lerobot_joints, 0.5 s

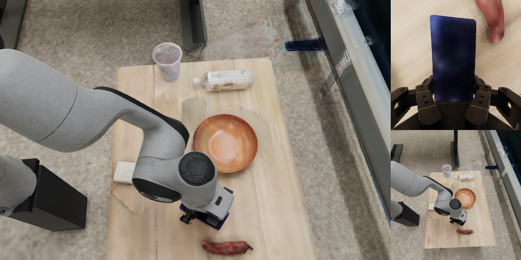R joints -4 28 -8 -120 6 147 -27, 569 -122 58, 0 -1 -100, -56 -83 1, 54. Camera 558 -309 931, 3 45 -89, 100 -8 -1
{"j1.pos": -3.9, "j2.pos": 27.6, "j3.pos": -7.9, "j4.pos": -120.1, "j5.pos": 6.2, "j6.pos": 147.2, "j7.pos": -27.1, "grip.pos": 64}

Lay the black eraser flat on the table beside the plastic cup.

{"j1.pos": -3.6, "j2.pos": 25.8, "j3.pos": -8.2, "j4.pos": -121.4, "j5.pos": 5.8, "j6.pos": 146.6, "j7.pos": -26.5, "grip.pos": 17}
